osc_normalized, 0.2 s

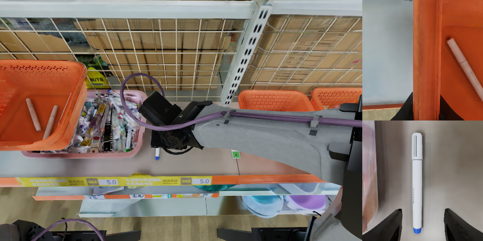R 287 49 63, 32 28 -91, 2 -96 -28, 39. L 303 487 232, 35 -15 -93, 4 -98 17, 13. Camera 53 4 553, 53 -2 -85, -1 -100 1

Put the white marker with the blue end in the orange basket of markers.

[0.000, 0.000, 0.000, 0.000, 0.000, 0.000, 0.13, 0.004, 0.002, -0.033, -0.012, 0.014, -0.001, 1.00]
